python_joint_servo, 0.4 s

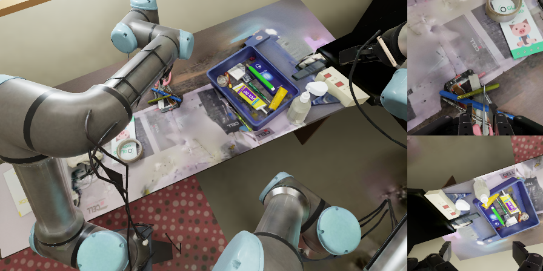R joints 44 -126 109 -95 -71 -42, 375 -373 433, 48 -2 -88, 1 100 -2, 87. L joints 66 -61 84 -101 -92 -10, 602 170 104, -22 5 -97, 23 97 0, 27. Camera -12 35 957, 39 -2 -92, -10 -100 -2
right.servo_j([0.774, -2.202, 1.908, -1.659, -1.237, -0.726])
right.gripper.move(0.087)
left.servo_j([1.148, -1.059, 1.473, -1.760, -1.612, -0.183])
left.gripper.move(0.027)

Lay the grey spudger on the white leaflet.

left.servo_j([1.165, -1.058, 1.480, -1.762, -1.608, -0.153])
left.gripper.move(0.028)
